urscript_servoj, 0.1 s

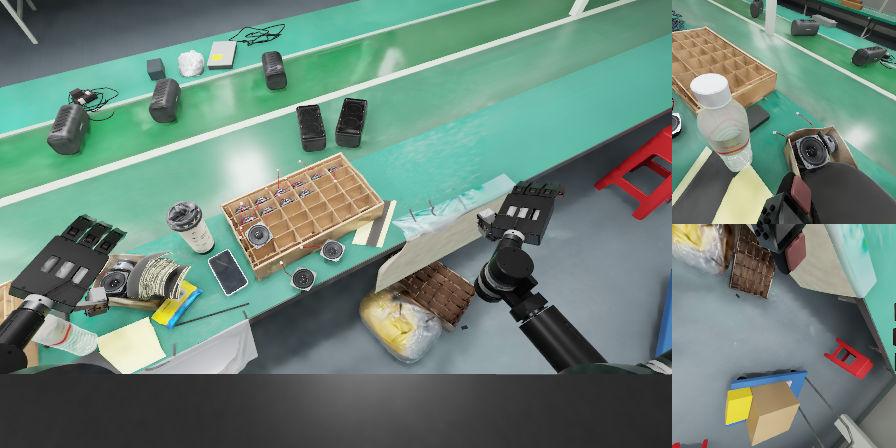R joints 122 -78 -127 -68 -63 63 65, 623 -508 135, 76 11 -64, 14 -99 0, 117, tips -37 84 167, 69 210 227, 65 238 202, 64 257 169. L joints 102 85 64 114 131 36 80, 425 601 196, 31 -35 -88, -75 -66 0, 122, tips -34 -91 164, 70 -223 214, 64 -250 189, 61 -267 155. Torso joints 28. Base. Camera 113 -2 917, 56 1 -83, 0 -100 -1
servoj([2.1350, -1.3554, -2.2179, -1.1915, -1.1050, 1.0945, 1.1420]) # right
rq_move(0) # right
set_thumb([-0.037, 0.084, 0.167]) # right
set_index([0.069, 0.210, 0.227]) # right
set_middle([0.065, 0.238, 0.202]) # right
set_ring([0.064, 0.257, 0.169]) # right
servoj([1.7747, 1.4844, 1.1188, 1.9833, 2.2781, 0.6277, 1.4002]) # left
rq_move(0) # left
set_thumb([-0.034, -0.091, 0.164]) # left
set_index([0.070, -0.223, 0.214]) # left
set_middle([0.064, -0.250, 0.189]) # left
set_ring([0.061, -0.267, 0.155]) # left
set_torso([0.028])
set_base([0.000, 0.000, 0.0000])

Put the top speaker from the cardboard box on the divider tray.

servoj([2.1332, -1.3552, -2.2126, -1.1911, -1.1095, 1.0906, 1.1432]) # right
set_index([0.068, 0.210, 0.227]) # right
set_ring([0.063, 0.257, 0.169]) # right
servoj([1.7747, 1.4837, 1.1197, 1.9835, 2.2783, 0.6264, 1.4032]) # left
set_index([0.071, -0.223, 0.214]) # left
set_torso([0.026])
